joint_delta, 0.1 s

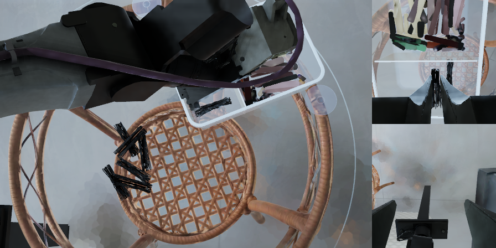R joints -10 85 111 -86 -5 -10, 275 -439 323, 50 0 -87, 2 -100 1, 87. L joints -63 113 81 -26 0 6, 216 -12 72, 25 -48 -84, -93 -37 -6, 10. Camera 13 -29 700, 21 9 -97, 2 -100 -9

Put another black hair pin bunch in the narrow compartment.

L500547499519507500490
